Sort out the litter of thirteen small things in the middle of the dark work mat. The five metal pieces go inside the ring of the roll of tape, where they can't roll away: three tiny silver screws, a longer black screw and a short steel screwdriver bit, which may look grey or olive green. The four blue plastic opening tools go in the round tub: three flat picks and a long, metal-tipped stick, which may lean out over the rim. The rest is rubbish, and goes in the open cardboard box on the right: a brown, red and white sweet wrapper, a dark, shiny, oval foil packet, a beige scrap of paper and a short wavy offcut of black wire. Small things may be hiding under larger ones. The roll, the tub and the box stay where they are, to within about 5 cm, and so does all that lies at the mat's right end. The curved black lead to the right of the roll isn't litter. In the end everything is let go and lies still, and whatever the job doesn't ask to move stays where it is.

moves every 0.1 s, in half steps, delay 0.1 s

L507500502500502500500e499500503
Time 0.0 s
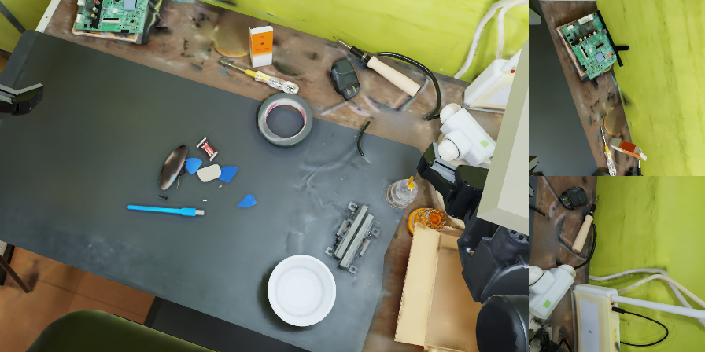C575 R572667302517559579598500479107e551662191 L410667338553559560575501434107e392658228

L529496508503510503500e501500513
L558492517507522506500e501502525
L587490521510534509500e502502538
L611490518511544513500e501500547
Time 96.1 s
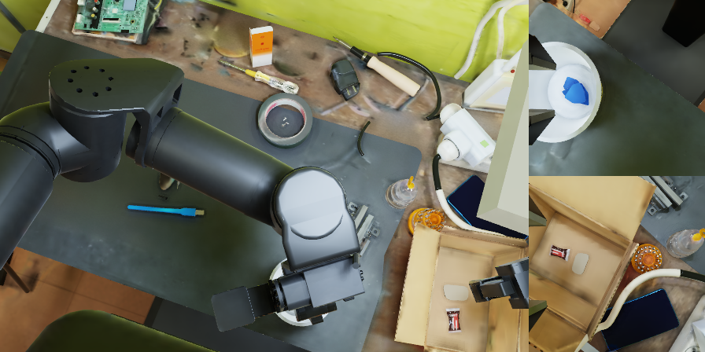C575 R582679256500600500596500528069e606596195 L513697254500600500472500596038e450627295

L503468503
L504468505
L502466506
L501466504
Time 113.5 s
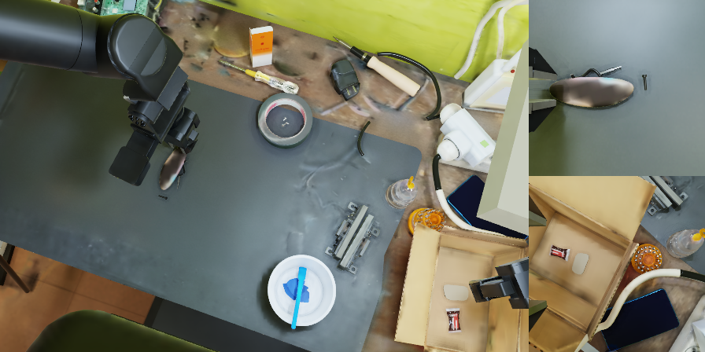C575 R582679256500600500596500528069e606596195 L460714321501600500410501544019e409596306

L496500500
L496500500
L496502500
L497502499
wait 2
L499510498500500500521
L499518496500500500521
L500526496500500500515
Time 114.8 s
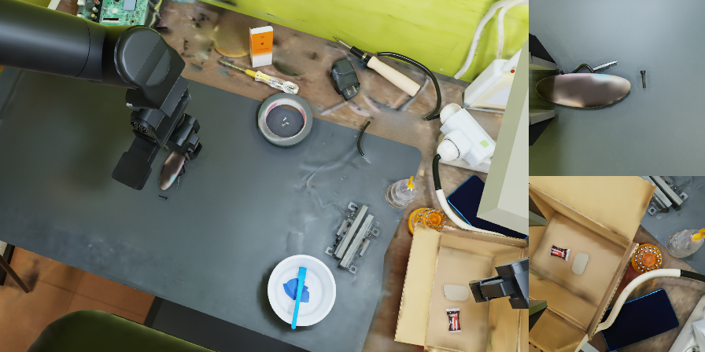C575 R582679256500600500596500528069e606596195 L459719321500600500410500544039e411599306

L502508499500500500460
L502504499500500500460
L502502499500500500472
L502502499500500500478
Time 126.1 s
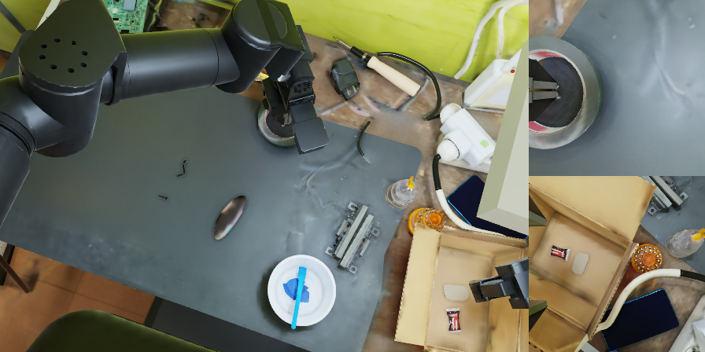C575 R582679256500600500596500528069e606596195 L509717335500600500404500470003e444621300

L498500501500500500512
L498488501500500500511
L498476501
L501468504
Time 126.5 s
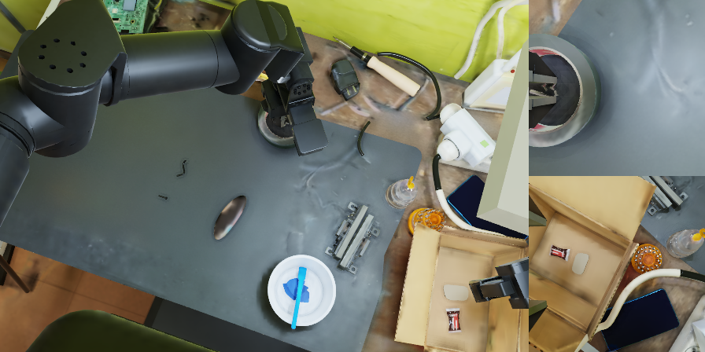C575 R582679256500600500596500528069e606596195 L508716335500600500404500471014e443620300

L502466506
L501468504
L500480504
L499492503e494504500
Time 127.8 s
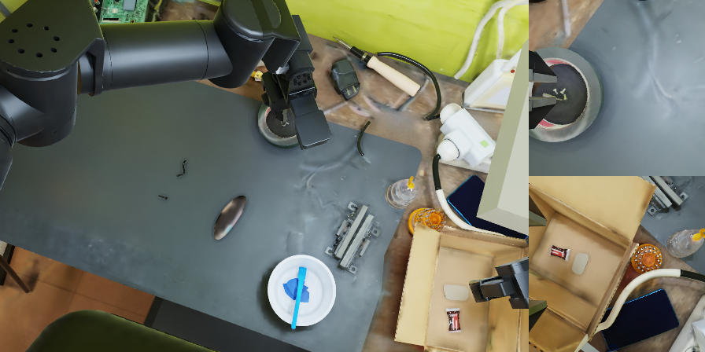C575 R582679256500600500596500528069e606596195 L510710334505600499406504467015e438617302

L503492484494474479500e458478514
L491492482492468479500e447472514
L470498477493462481500e440468512
L449504472492456486500e433466510
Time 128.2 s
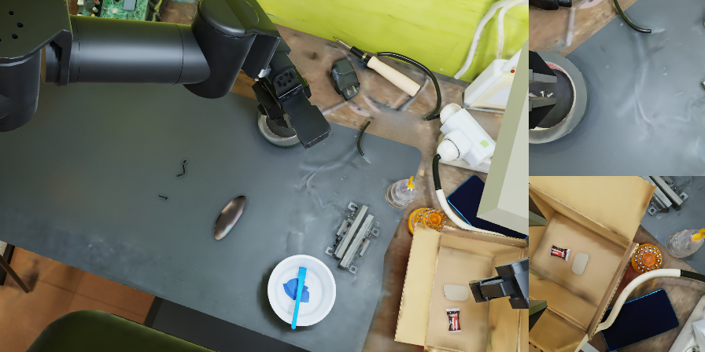C575 R582679256500600500596500528069e606596195 L510708331522598497417517447015e429613305

L422512463492454495500e429466505
L399516455493454503500e430466501
L378520444493456509500e428466497
L363520432496458517500e431468494
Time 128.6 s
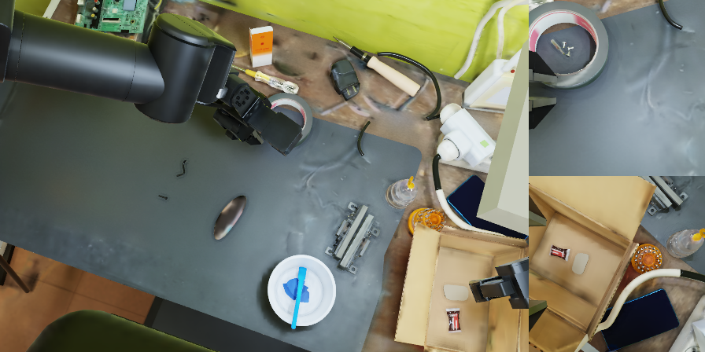C575 R582679256500600500596500528069e606596195 L491712322525597501444515418015e413606305

L356516424496464523500e436472490
L361508416494472524500e442476488
L371502419494478524500e448478488
L391496426495484521500e459482488
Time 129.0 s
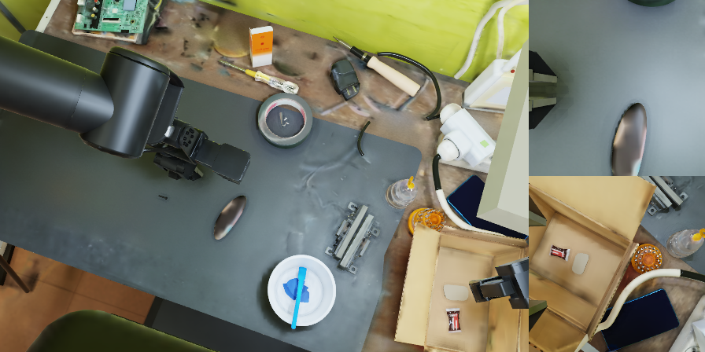C575 R582679256500600500596500528069e606596195 L465714308510599502462506408015e402601303

L420492442497490516500e470488490
L453494466497496510500e483494494
L482496487e493498498
hold
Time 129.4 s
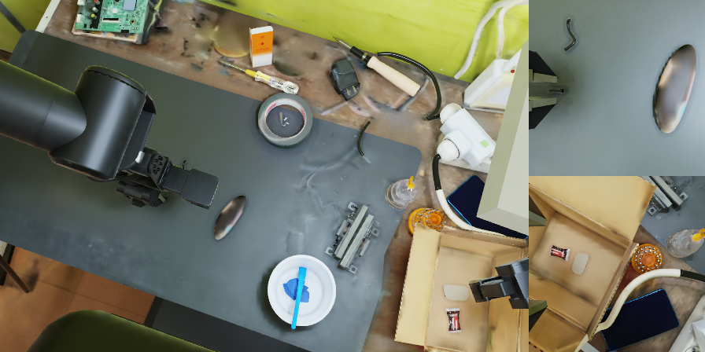C575 R582679256500600500596500528069e606596195 L451714298500600500467500405015e397599302

hold
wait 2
L501512502
L503524501
L503530497
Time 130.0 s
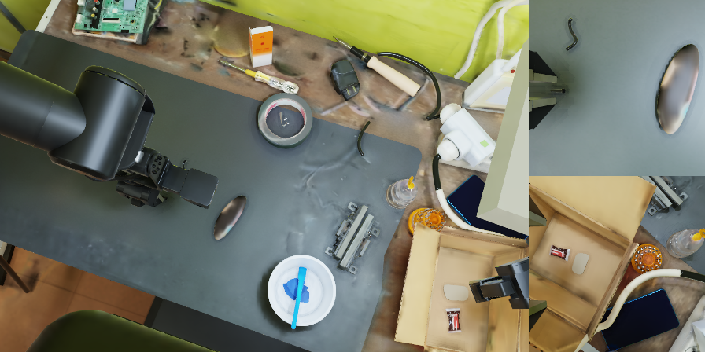C575 R582679256500600500596500528069e606596195 L451715298500600500468500405015e397599302

L500528496
L501520497
L499514498
L502510499500500500484
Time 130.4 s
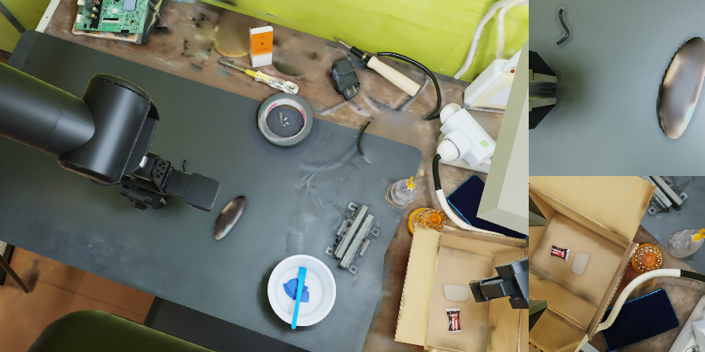C575 R582679256500600500596500528069e606596195 L451719298500600500468500405015e398602302

L502506499500500500484
L502502499500500500492
hold
L502490499
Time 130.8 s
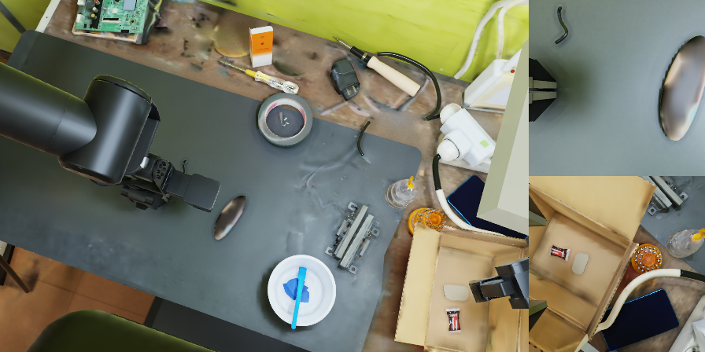C575 R582679256500600500596500528069e606596195 L451720298500600500468500405004e399602302

L501478497
L503468501
L501468504
L501468504
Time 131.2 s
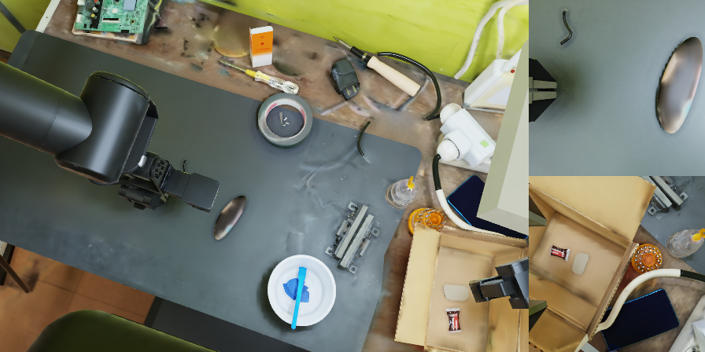C575 R582679256500600500596500528069e606596195 L451716297500600499468499405004e398600302

L501468502
L503466503
L503478503
L503492503
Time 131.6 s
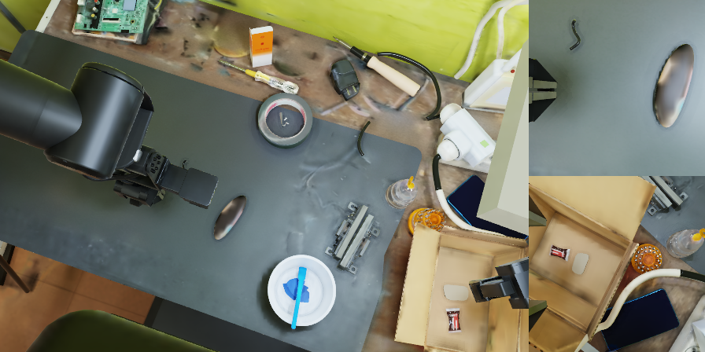C575 R582679256500600500596500528069e606596195 L451710297500600500468499405004e396597302

hold
hold
L505500509502502499497e503500501
L523504528503504497497e513504506
L551508551504508494497e530512512
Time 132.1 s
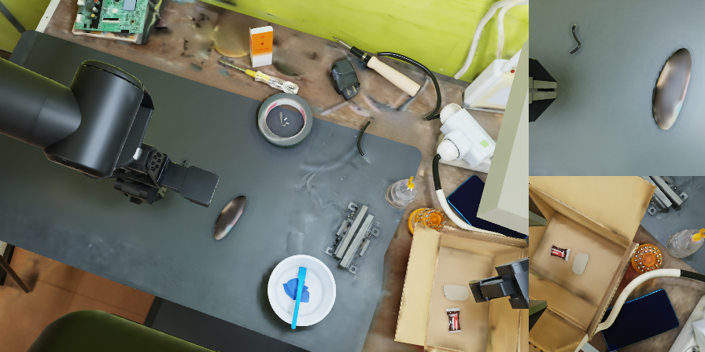C575 R582679256500600500596500528069e606596195 L452710299500600500467500406004e397597302

L579510573504512494497e547520516
L600510584505514492497e562528517
L617506588505516492497e570534516
L624502585506520493497e577540511
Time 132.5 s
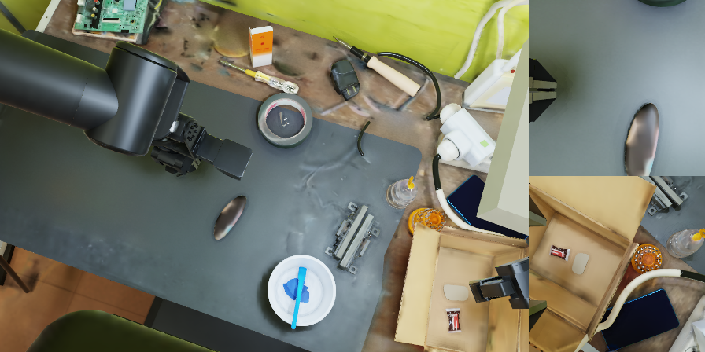C575 R582679256500600500596500528069e606596195 L468712314505600503458505409004e406601305

L630498577504520494497e584544507
L624496562501518497497e585546500
L613496551500516500497e584548492
L598498538499514503497e579548487
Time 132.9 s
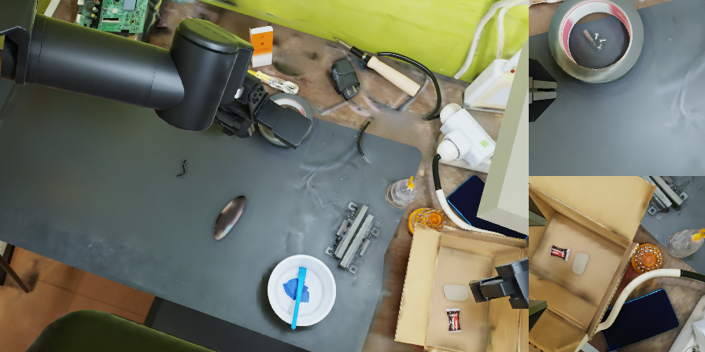C575 R582679256500600500596500528069e606596195 L493711329508600504445508417004e423610305

L578500524496512506497e572544481
L560502511495508508497e563540480
L543504505497506508497e550534481
L528504500496504506497e537524484
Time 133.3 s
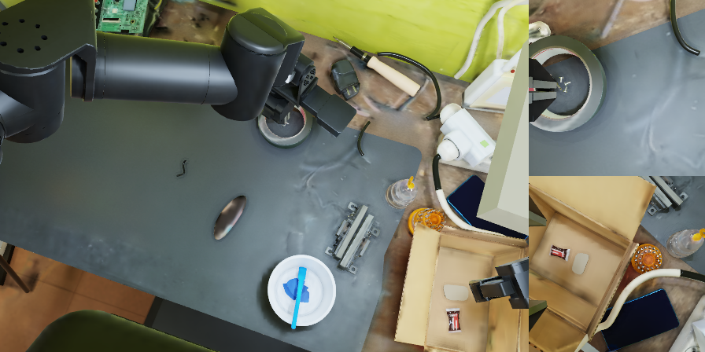C575 R582679256500600500596500528069e606596195 L508710333503600502438503422004e436618302

L512504498e522514490
L506502500e509506495
hold
hold
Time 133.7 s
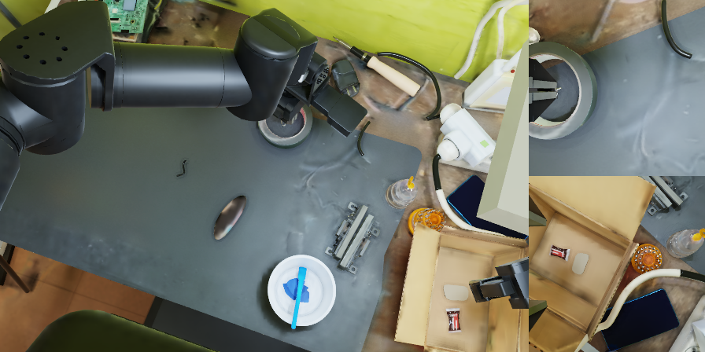C575 R582679256500600500596500528069e606596195 L510711333501600500437501422004e440620300

hold
hold
L499512498
L500522500
L499524498
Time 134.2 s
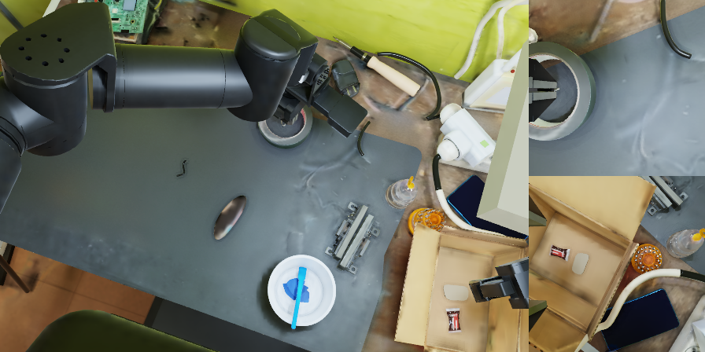C575 R582679256500600500596500528069e606596195 L510712333501600500437501422004e441621300

L500522500
L498522501
L497520499
L497514499
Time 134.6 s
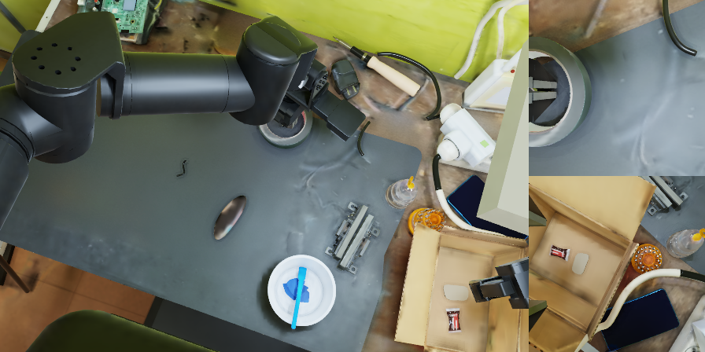C575 R582679256500600500596500528069e606596195 L510716333501600500437501422004e442623299

L500506500501500502514
L498502501501500502511
L498488501500500500515
L498476501500500500509
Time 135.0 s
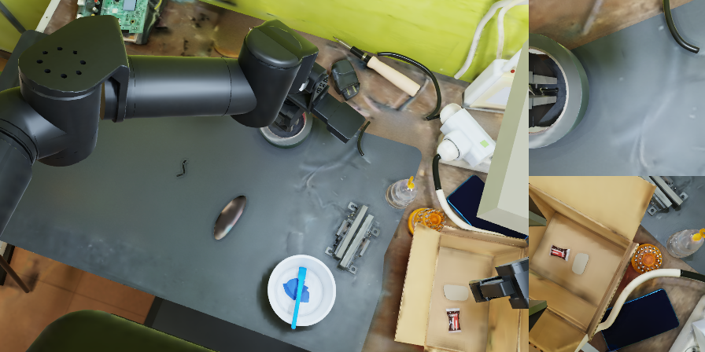C575 R582679256500600500596500528069e606596195 L510717333500600500437500422014e443623298

L500468504500500500505
L501466504
L500468504
L501480504
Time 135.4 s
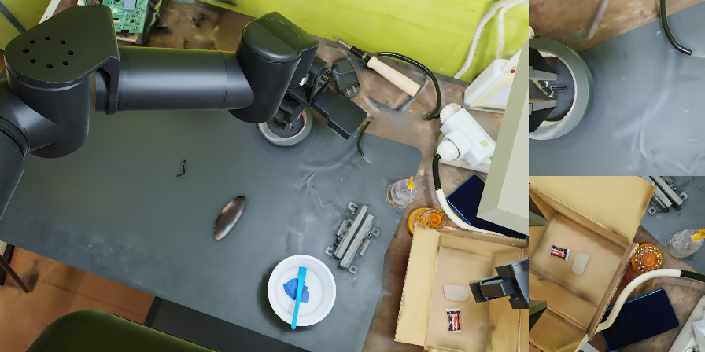C575 R582679256500600500596500528069e606596195 L510712333500600500437500423020e441621300

L501492502
hold
hold
L497498503
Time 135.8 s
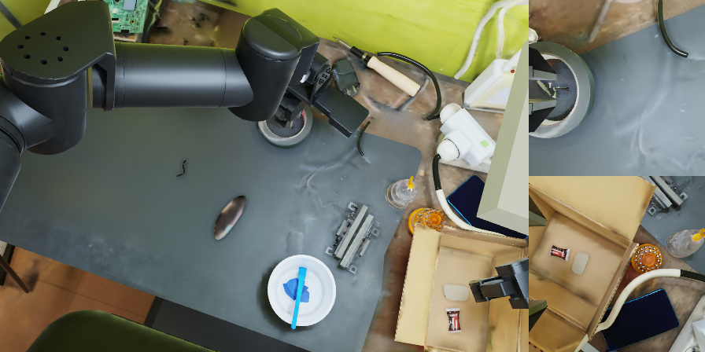C575 R582679256500600500596500528069e606596195 L510710333500600500437500423020e441620301

L499498503
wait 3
L491500505e494500502
L468500516e474498505
L434500534e444496510
